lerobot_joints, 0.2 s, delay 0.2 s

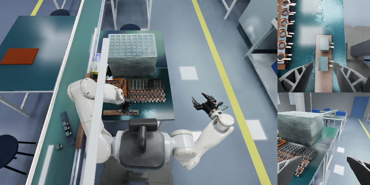R joints -97 -73 151 -119 0 39 82, 352 -412 284, 90 35 -27, 37 -93 3, 82. L joints 143 73 -107 -109 -85 3 -19, 358 85 88, 0 -34 -94, -100 0 0, 36. Camera -142 31 1204, 50 -3 -86, -2 -100 2
{"right_j1.pos": -97.5, "right_j2.pos": -73.3, "right_j3.pos": 151.4, "right_j4.pos": -119.1, "right_j5.pos": 0.1, "right_j6.pos": 39.0, "right_j7.pos": 82.1, "right_grip.pos": 100, "left_j1.pos": 143.0, "left_j2.pos": 73.0, "left_j3.pos": -106.9, "left_j4.pos": -109.2, "left_j5.pos": -85.4, "left_j6.pos": 2.9, "left_j7.pos": -19.1, "left_grip.pos": 44}

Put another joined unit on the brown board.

{"right_j1.pos": -97.5, "right_j2.pos": -73.3, "right_j3.pos": 151.4, "right_j4.pos": -119.1, "right_j5.pos": 0.1, "right_j6.pos": 39.0, "right_j7.pos": 82.1, "right_grip.pos": 100, "left_j1.pos": 139.5, "left_j2.pos": 67.8, "left_j3.pos": -98.8, "left_j4.pos": -107.3, "left_j5.pos": -91.2, "left_j6.pos": 3.4, "left_j7.pos": -18.6, "left_grip.pos": 45}
